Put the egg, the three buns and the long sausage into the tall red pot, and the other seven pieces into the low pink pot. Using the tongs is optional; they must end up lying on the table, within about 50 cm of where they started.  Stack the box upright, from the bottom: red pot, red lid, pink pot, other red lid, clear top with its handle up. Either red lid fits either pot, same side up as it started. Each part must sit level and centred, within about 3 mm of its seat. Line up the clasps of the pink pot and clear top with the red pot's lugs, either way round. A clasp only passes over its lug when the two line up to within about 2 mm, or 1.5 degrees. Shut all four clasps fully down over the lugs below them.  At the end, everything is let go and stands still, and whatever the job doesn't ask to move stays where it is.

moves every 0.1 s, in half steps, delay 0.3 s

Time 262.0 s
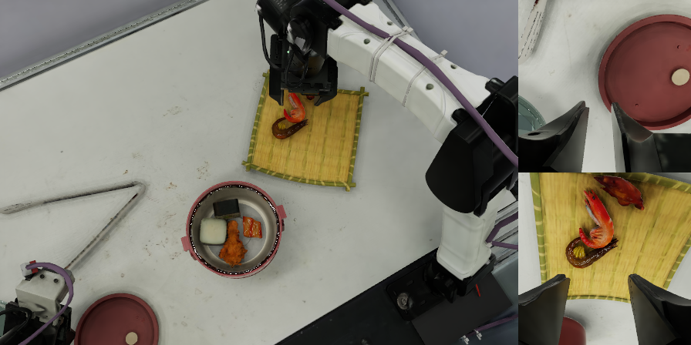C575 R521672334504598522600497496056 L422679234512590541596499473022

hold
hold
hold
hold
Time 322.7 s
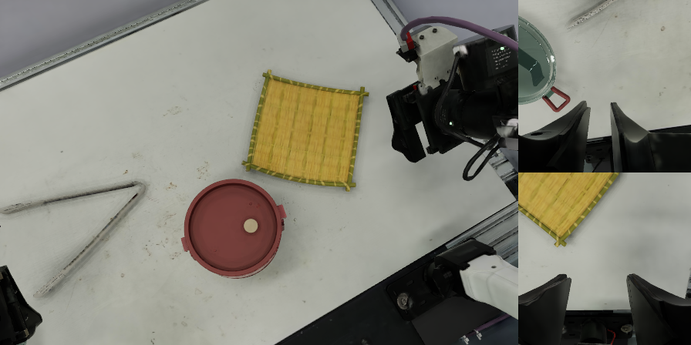C575 R561646307477588543587499549054 L414660238494596528594496534019

L414514474510496510500
L425512479509496509500
L426514480508498511500
L425512479509498512500
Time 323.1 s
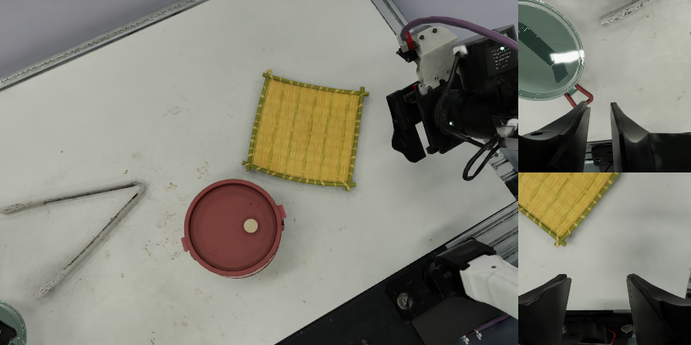C575 R561646307477588543587499549054 L405662233491596528591496540019

L412514473509496512500
L421508478509496512500
L420506479508496514500
L422500485509498516500
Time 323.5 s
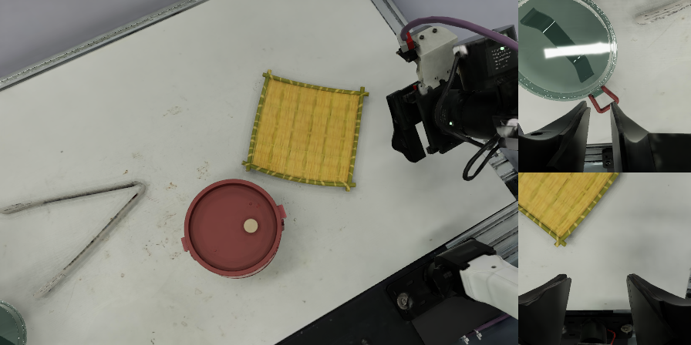C575 R561646307477588543587499549054 L396666227491596526589496546019

L417496485511498517500
L415492485510496519500
L424484493512500520500
L432480499512502520500
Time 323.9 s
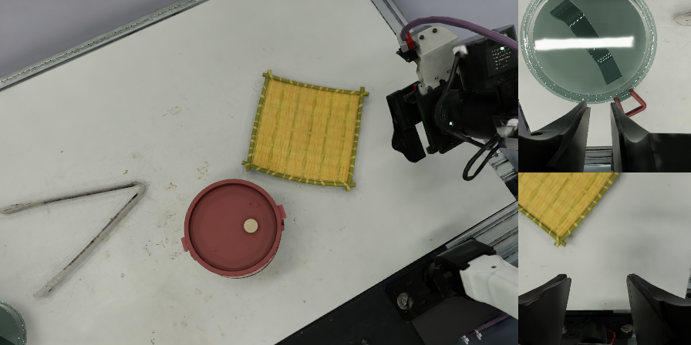C575 R561646307477588543587499549054 L388671221491597524586495552019

L440480501510502519500
L443480501510502519500
L445480500510502519500
L448480499508502518500
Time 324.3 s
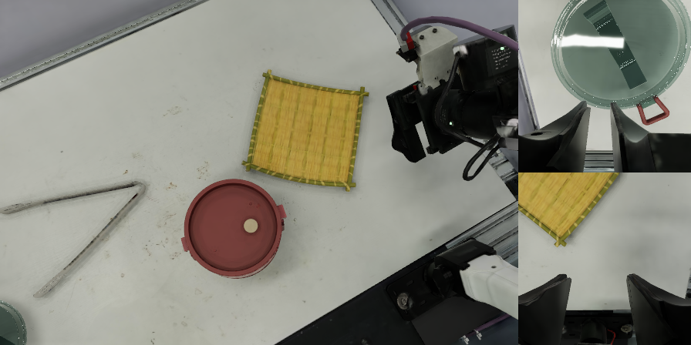C575 R561646307477588543587499549054 L382673218490597523584495555019

L447478501508502518500
L447478501508502518500
L450478500508502518500
L455476503508502518500
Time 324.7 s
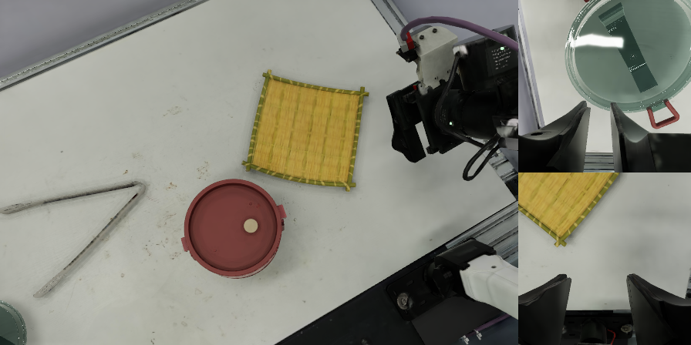C575 R561646307477588543587499549054 L379674216490597523583496556019

L460474506510502519500
L462474507510504519500
L464474508510504519500
L465474506509504516500
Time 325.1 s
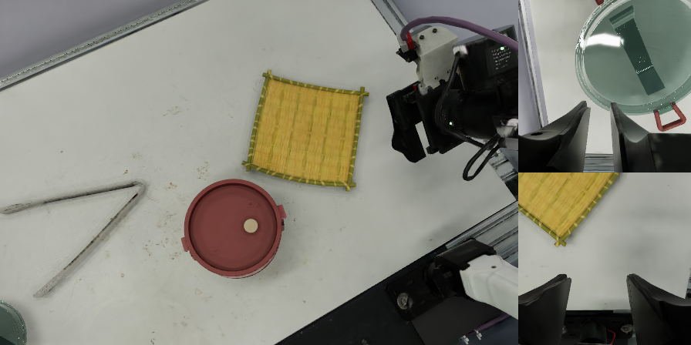C575 R561646307477588543587499549054 L377675215489597523582496557019

L469474506508502515500
L478476506507502513500
L488484505504502509500
L496488503
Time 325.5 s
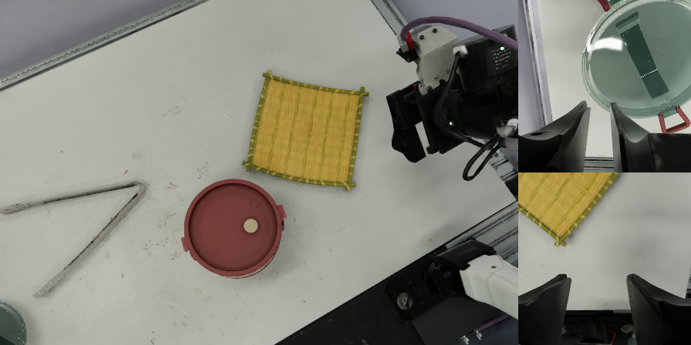C575 R561646307477588543587499549054 L374674215486596524582497556019

L500490500
L503494499
L503498499
hold
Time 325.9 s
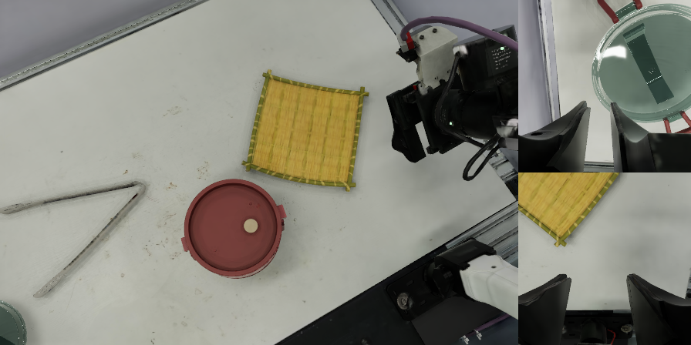C575 R561646307477588543587499549054 L372672216483595527583500555019

L503502499
L503502499
L503502499
L503502499
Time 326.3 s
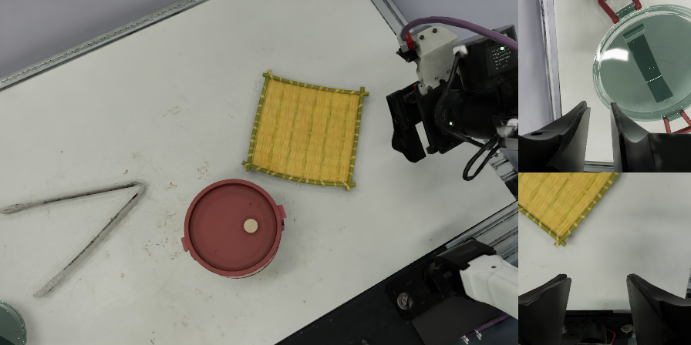C575 R561646307477588543587499549054 L372671216482594527583500555019

L503502499
L503502499
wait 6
L493524508497500501500
L484546516495500504500
R475492500495500513500 L482560517494500506500
R449484502490498527500 L483572514495500504500
R423476504482498541500 L492576507495498502500
R405468507480498549500 L491570500
R395462509479498555500 L491552500
R391458509480498557500 L493540501
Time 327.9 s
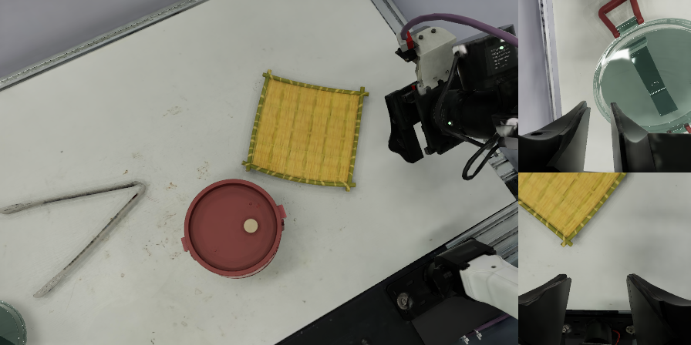C575 R558646306473587540587505549054 L370676218480594527584502554019

R386454509481496560500 L496530500
R383450509483496561500 L499528497
R381448510483496561500 L502530496495498497500
R381446510483496561500 L505530496495498497500
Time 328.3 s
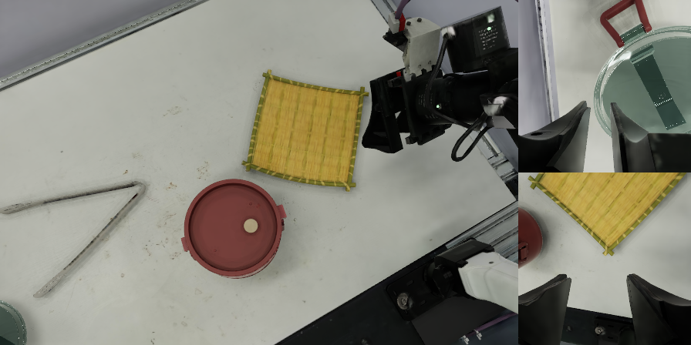C575 R546644306454584530584529547054 L369680219479594527584503555019

R381446510481494560507 L505526496495498497500
R382450511480494562507 L504516497
R386454509478494561505 L498504499497500501480
R387458507478494561500 L497498501499500502480
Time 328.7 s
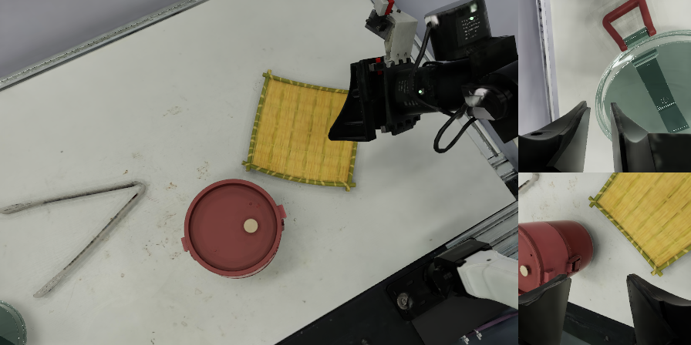C575 R532639307434572522573553543054 L369682219479594526583503555019

R388456505478494561500 L499498502500500500488
R389450508478494561500 L499498502500500500488
R391448509480494562500 L499498502500500500488
R391444511480494562500
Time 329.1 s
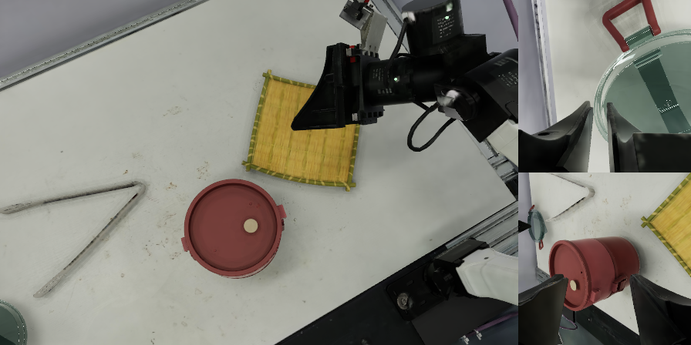C575 R517635308418555515556574536060 L369684218479595525583504555012

R392442510482494563500 L500472500
R393438508482494563500 L498444499
R398434508484494562500 L508418511505502498490
R403432506486496563500 L515398522512506495490
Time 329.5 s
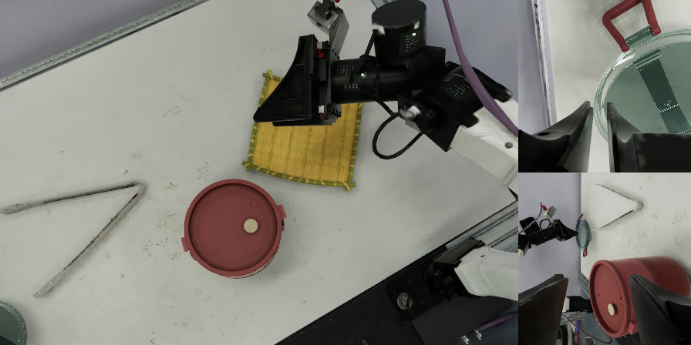C575 R503632308407535509536590526060 L369684218479595525583504556012

R432438504493496551500 L521416520512506495490
R445442504494498545500 L543424535517508489490
R451444505495500543500 L559428550524510486490
R446448507495502543500 L570424568532514483490
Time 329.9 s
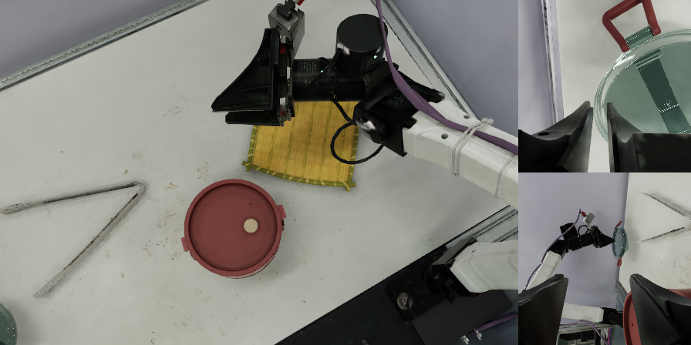C575 R487629309401512504513598515060 L368677220479595525583504555012

R454460505495502534500 L556428560530512487490
R456456506495504534500 L557426563533510486490
R455444507497504539500 L558424566535510485490
R447438510497504544500 L566422575539512483490
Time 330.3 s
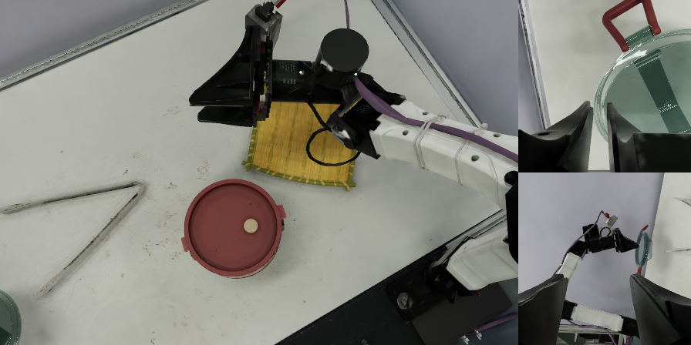C575 R480626309400497502497600508060 L374672226487594531586495551012

R456446510498504538500 L559428564534512487490
R461446508497504535500 L560422565535512485490
R466442509498506538500 L561420567535512485490
R460438510499506540500 L568416576539514483490
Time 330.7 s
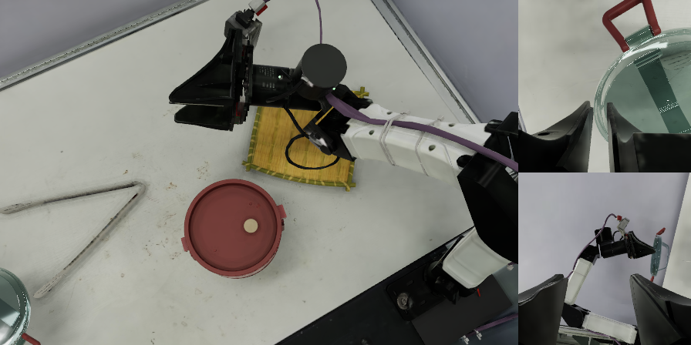C575 R472625309401486502486599502060 L381668234495591541587484546012

R467450507498504533500 L560422565535512485490
R481462506500504525500 L563420564536512483490
R496462507501506519500 L562416566539512483490
R501460507505506516500 L569410574542512482490
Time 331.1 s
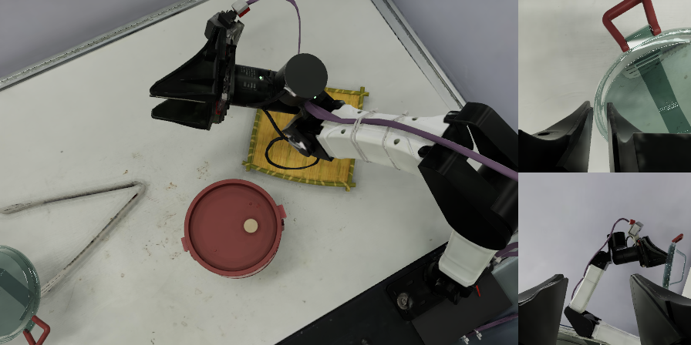C575 R466622310403475503474597499060 L387663243503586551588474540012

R499466506506504515500 L560416562537512486490
R497470505505504512500 L559412567540512485490
R498476504506504510500 L557408572543512487490
R499490502502502505500 L561404581547514485490
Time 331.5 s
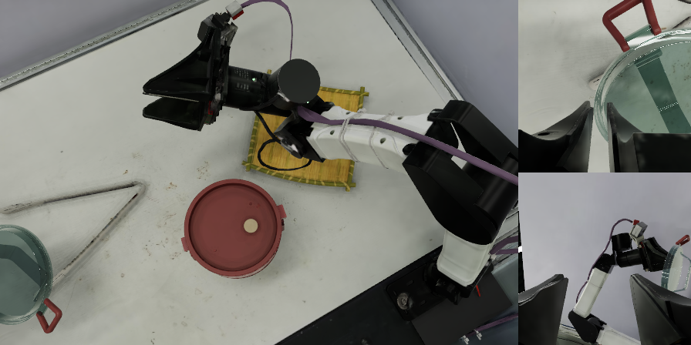C575 R465620310405470504470595497060 L395659251512580558587463533012

L551410569542514489490
R497506501 L554406568543514487490
R498504499 L554404568544514485490
L561398576547516485490
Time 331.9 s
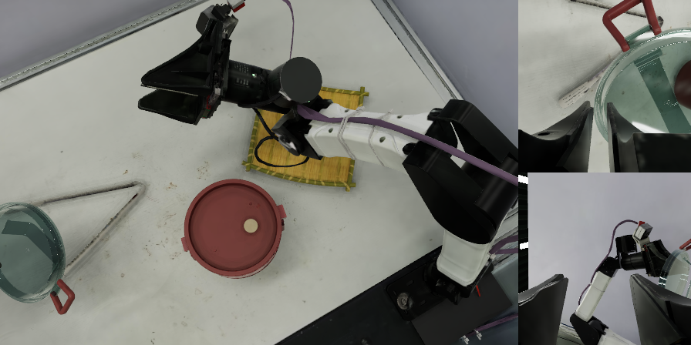C575 R465616311406465505465594500060 L402655260520572566585453525012

L554406564543514487490
L557404563543516487490
L557404563544516485490
L566402568546518482490
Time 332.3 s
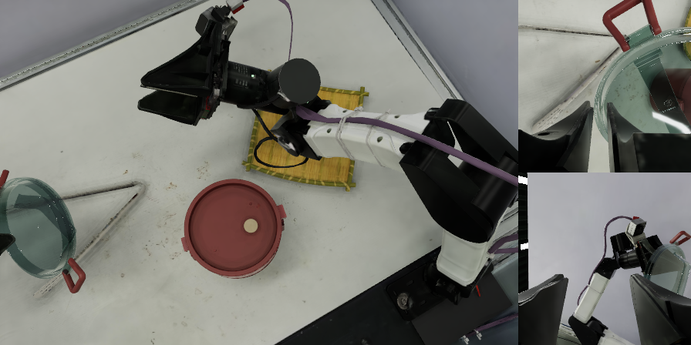C575 R465617311406465505465594500060 L409650270528563573582446516012

L559412555540516485490
L560416553541516484490
L560418553539516483490
L566414559542520482490
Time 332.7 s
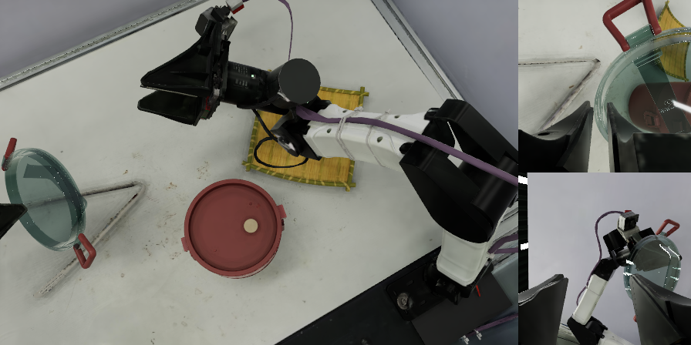C575 R465617311406465505465594500060 L416643280534551579579439505012

L557418547537518486490
L556420548538520484490
L549432547535518485490
L549440547534518484490
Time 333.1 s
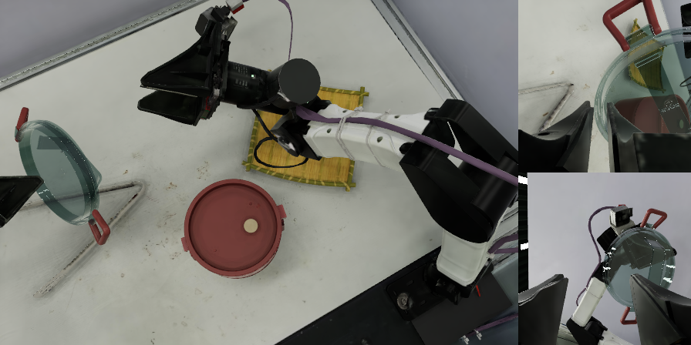C575 R465617311406465505465594500060 L423637289541538583575434494012

L548448542530518487490
L537454529525514488490
L527456522523512492490
L523458517522512494490
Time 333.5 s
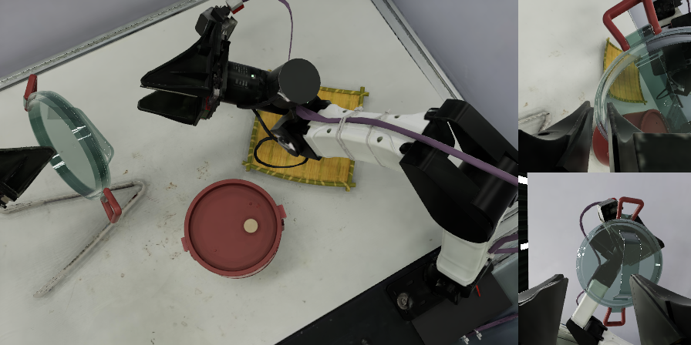C575 R465617311406465505465594500060 L430630297547524585570431481012

L522464514519512494490
L521470511516510495490
L520470509515510497490
L519470508514510499490
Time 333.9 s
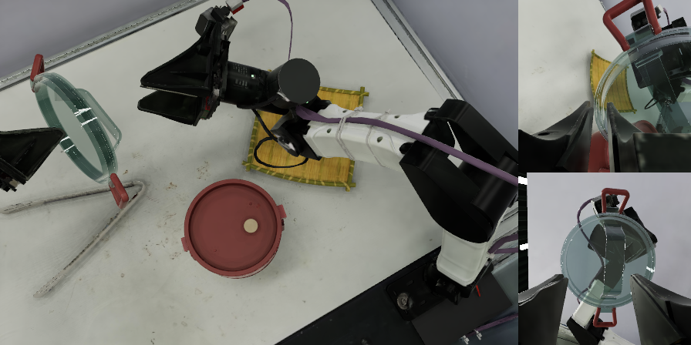C575 R465617311406466505466594499060 L434626302550515585565429474012

L517472507514510499490
L515474506513508500490
L512472502513506500490
L510472499512506502490
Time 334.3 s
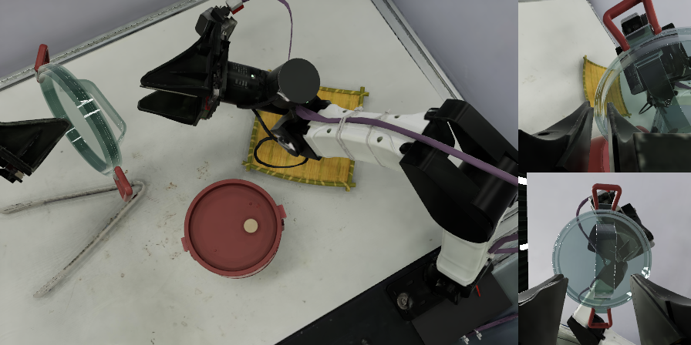C575 R465617311406466505466594499060 L436625304553511584563428470012

L506474497511506504490
L503478495510504503490
L503480495508504502490
L503480495508504502490
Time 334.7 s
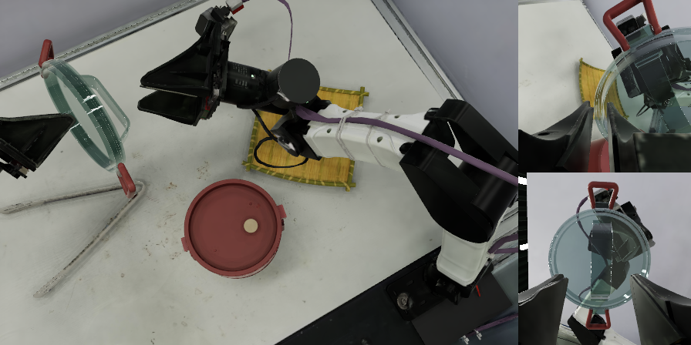C575 R465617311406466505466594499060 L437624305554509584561428468012

L503482495507504504490
L503484495505504503490
L502488496
L499488497
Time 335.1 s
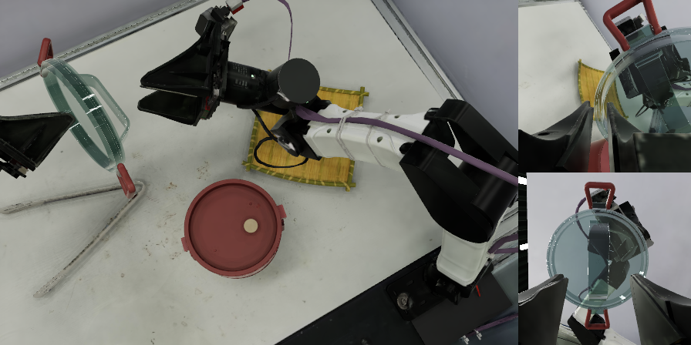C575 R465617311406466505466594499060 L438623305554507584561428466012

L498488499
L497490501
L497490501
L497490501
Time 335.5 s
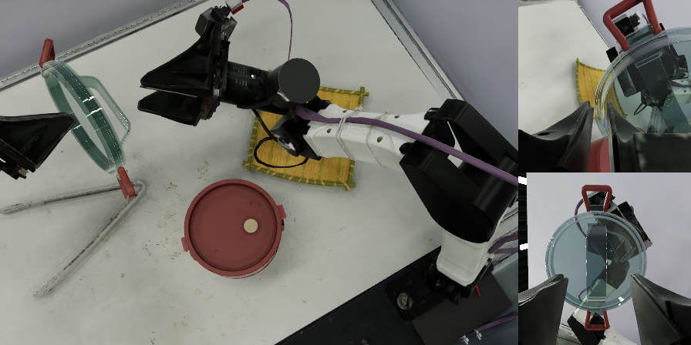C575 R465617311406466505466594499060 L438623305556507583561429465012

L497492501
L500494500
hold
hold
hold
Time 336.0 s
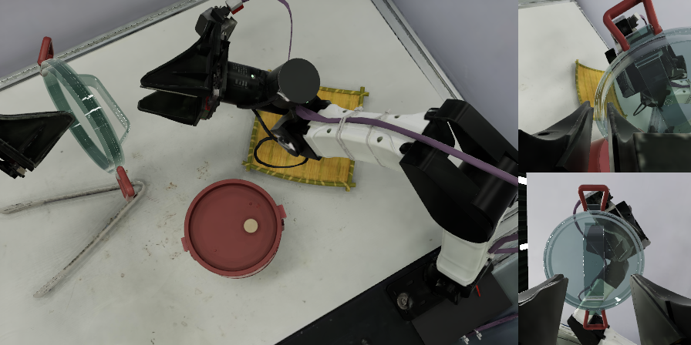C575 R465617311406466505466594499060 L438622305556506583561429464012

R486488492500502500488
R470480484499502502488
R460470478499502502491
R455464478498506504500
R460472485499508502500
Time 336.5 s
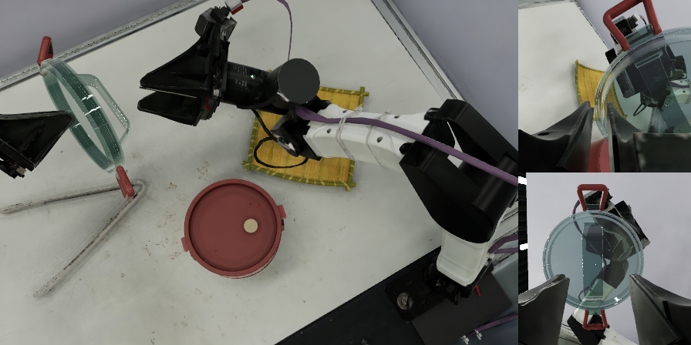C575 R464617310406466504466594499053 L438622305556506583561429464012

R465482493498510499500
R471486495500510500500
R471486495500510500500
R479488500502510501500
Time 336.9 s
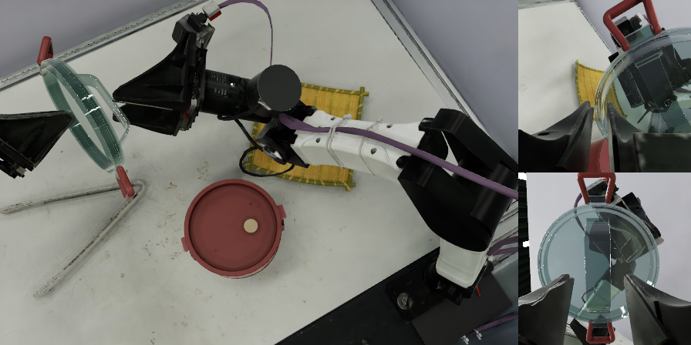C575 R458613304406465502465594497048 L438622305556506583561430464012

R486492504502508501500
R494498511502508501500
R497500514502508501500
R498498512502508501460
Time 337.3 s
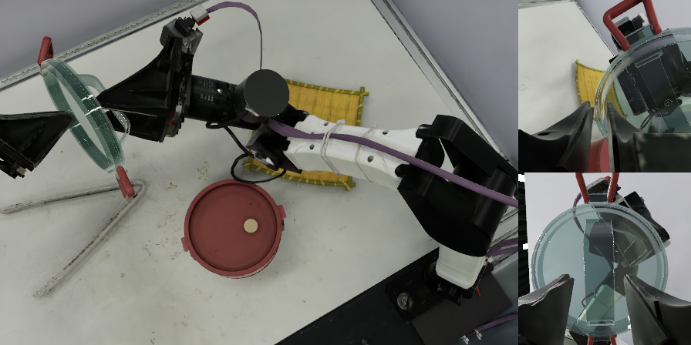C575 R454611301406465503465594497048 L438622305556506583561429464012

R498498512502508501460
R497498510502506501463
R499498511502506501477
R498498508502504501476
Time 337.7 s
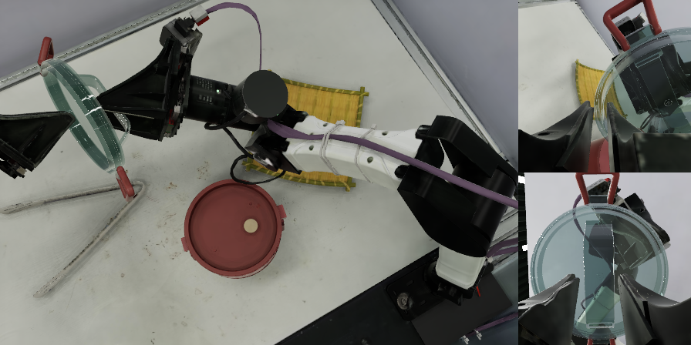C575 R454611302406465504465594497031 L438622305556507583561429464012

R500500509502504501476
R498500508 L500502500500500500518
R498502508 L500504500500500500518
R499502506 L501504498500500500517
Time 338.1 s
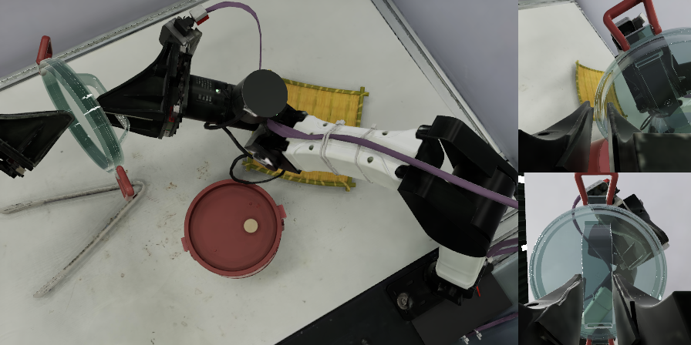C575 R454611302406465504465594498025 L438621305556506583561430464012

L500504500
R501502494 L500506500
R500502491 L499508502
R500502491 L499508502
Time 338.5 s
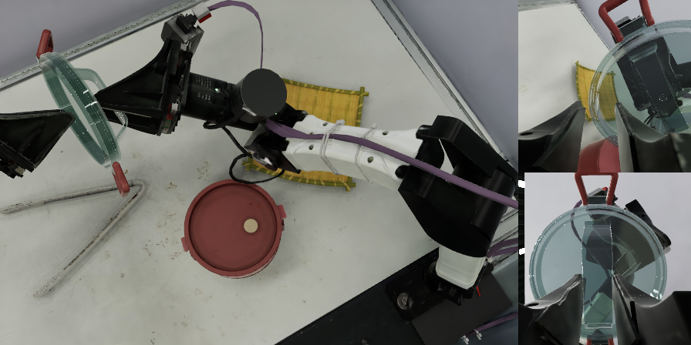C575 R453611303407465508465594500025 L438621305555506583562430464029

R519508508 L483502486
R536514522 L465494472
R547514514515490494490 L455490453500504500500
R555514503527488488490 L449486438501506503500
R552510476540482481490 L472494444501508503500
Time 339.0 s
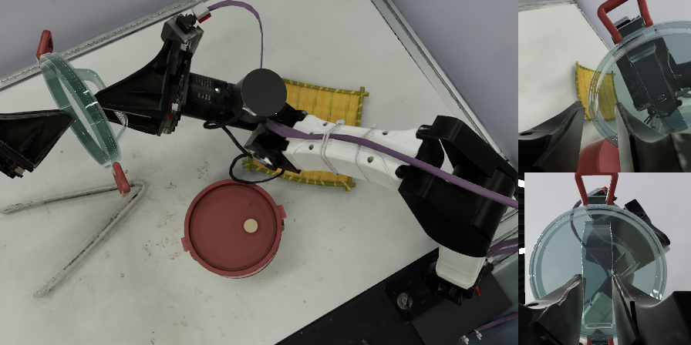C575 R454611303407465507465594500025 L438621305555506583562430464029

R547498451548478478490 L497508455498512504500
R547488439554476477490 L516524463497516505500
R546490436556476476490 L522536464497516505500
R544502444556478473490 L520544459496518507500
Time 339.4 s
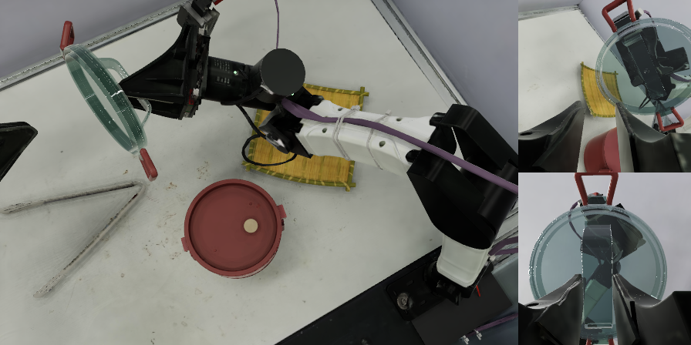C575 R460613308405469500469595508025 L429616298554504584564433462029

R542512452554478472490 L521542452500518509500
R540514456554478472490 L524540447502522513500
R540514456555478475490 L524542443504522514500
R543514455555478475490 L526544439505524516500
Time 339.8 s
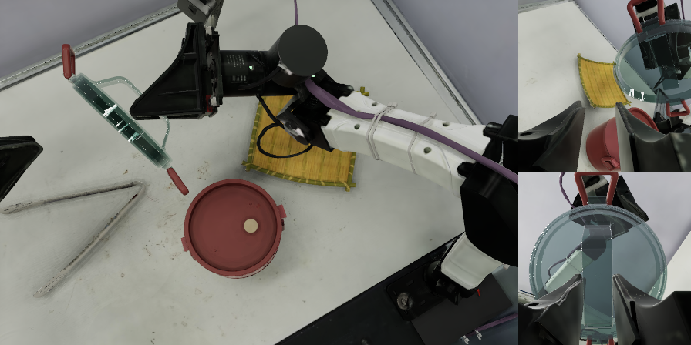C575 R466609300404479483475592530025 L432618293560505580564437456029

R546514452555478475490 L528548436505524516500
R548516453554478472490 L531552435505526516500
R551520453552478471490 L534556434505528516500
R552528451550478470490 L539560437504530518500
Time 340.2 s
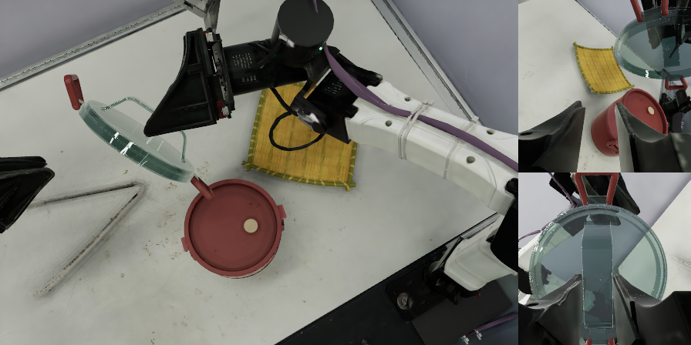C575 R470609294404495471480584551025 L435620287566506575565446447029

R555538450548478469490 L543562437504532518500
R556550444548476467490 L550554438507534520492
R558556440548476467490 L556552439508536518492
R557566442549476468490 L565566440505538516494
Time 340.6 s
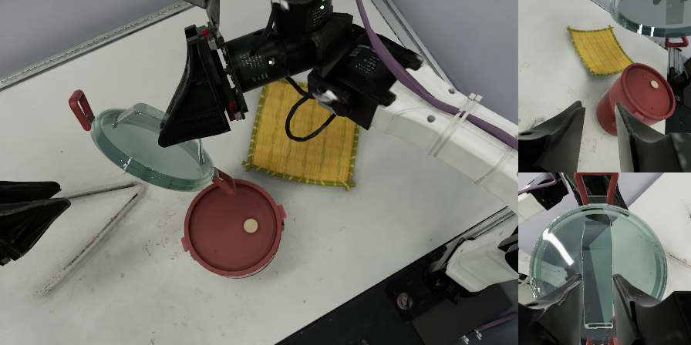C575 R475607292407512467483568571025 L439625279573511568565459437029

R559576446548476467490 L575570441503540515500
R560580448549476468490 L579566443505540516500
R560574448550476470490 L573558449507538520500
R561566451551478473490 L571556457508536523500
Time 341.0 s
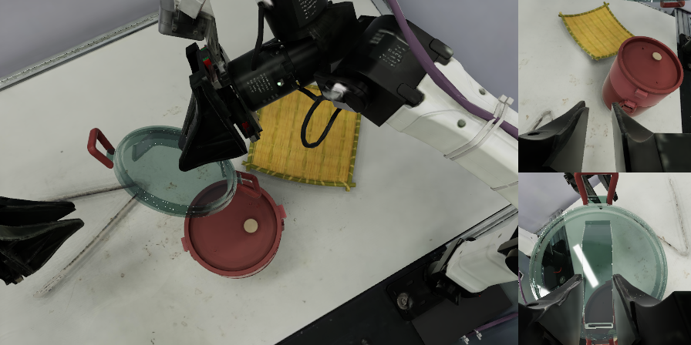C575 R480612285412532464483550585025 L444629273579518558561475425022

R560556453550478475490 L567556464505534523500
R551542464537482482490 L551550469499526515500
R549550468532484479490 L546544470498522512500
R547558473526486478490 L539536471497518510500
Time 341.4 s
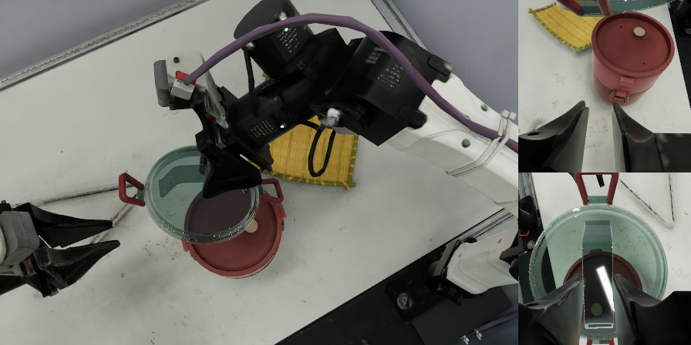C575 R485622280421551467480530593025 L455635268586525545548492413022

R543560471524488477490 L541536470497518510500
R539550471518488480490 L537530474496514507500
R537540474516490484490 L523522478494508503500
R535532478514490487490 L511518483491504500500
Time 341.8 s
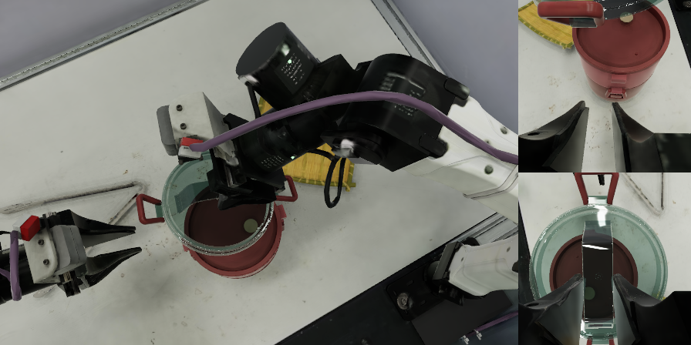C575 R489625277426562473475513596025 L461640266588532536538501407022

R534534475512492486490 L508516486490502497500
R534534475510492485490 L509516487489502496500
R532534474510492485490 L510514485488502493500
R533534477510492485490 L510514485488502493500
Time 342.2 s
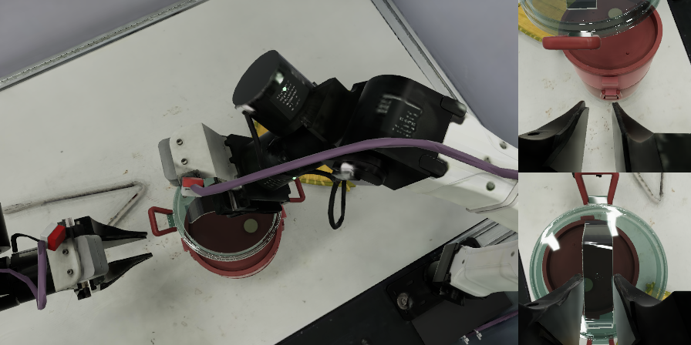C575 R491629275430568477472504596025 L464641265588535533534504406022

R529530480505492487490 L509514487488502493500
R528526481501494489490 L508510489489500494500
R525522484499494490490 L507508490489500494500
R523520483496496491490 L506506494491500495500
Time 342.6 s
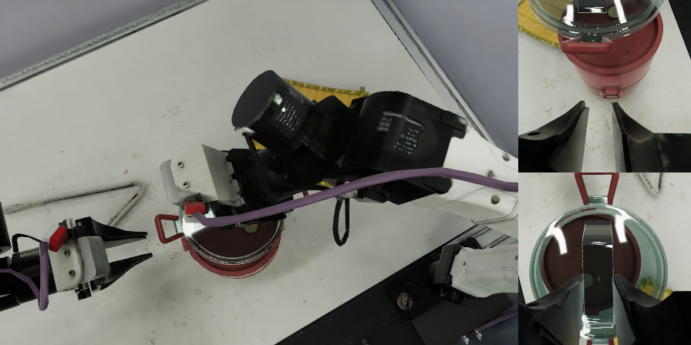C575 R492631274433571481470498595025 L464642265588535533533505406022

R524518481496496491490 L502502496493500496500
R522518480496496491490
R521516482495496493490
R514510487496496495490 L500496504
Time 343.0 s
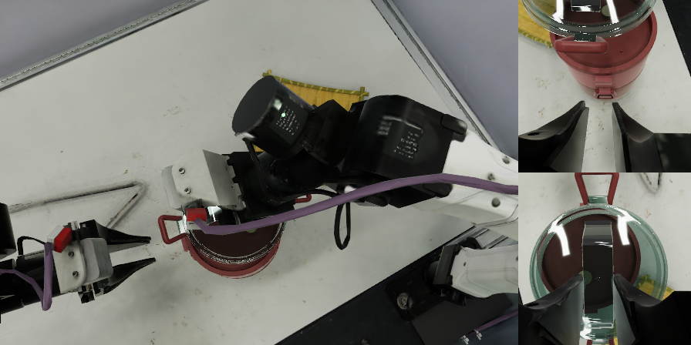C575 R493632274434572482470496595025 L465643263588535531533501406022

R507506492 L499494506
R502502496 L499492506
L499492506
L500492504
